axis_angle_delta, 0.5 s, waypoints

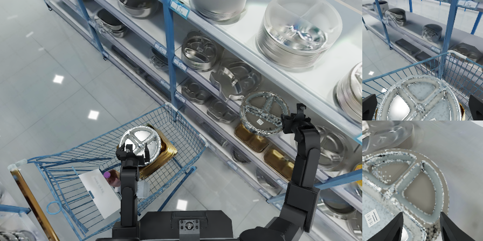R 524 -455 102, 80 7 -60, 8 -100 0, 42. L 439 228 -4, 93 -2 -37, -2 -100 1, 99. Camera 77 17 1067, 41 0 -91, -2 -100 0

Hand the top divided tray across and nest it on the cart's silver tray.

right position: 1.4 -3.3 -0.9; rotation: -0.16 0.97 0.18 2.6; gripper: 4.2
left position: 0.1 -0.1 0.2
